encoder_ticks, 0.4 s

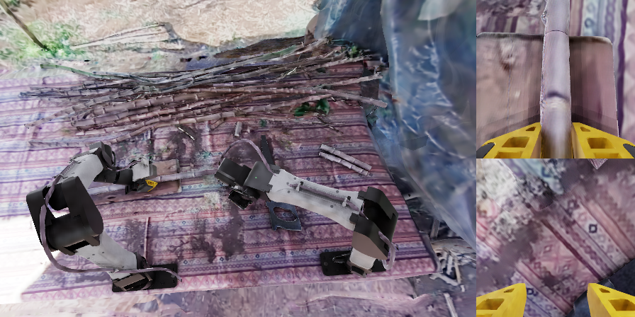R joints 58 109 88 -58 7 9, 229 4 95, 20 11 -97, 74 -66 8, 43. L joints 17 109 65 -56 42 104, 312 316 34, 8 -66 -74, -99 -13 2, 19. Camera 4 36 872, 41 -3 -91, -7 -100 0
2709,3290,3050,1392,2126,2148,43,2245,3291,2793,1409,2520,3226,19

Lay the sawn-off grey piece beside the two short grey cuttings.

2719,3376,3150,1451,2140,1898,43,2245,3291,2793,1409,2520,3226,0
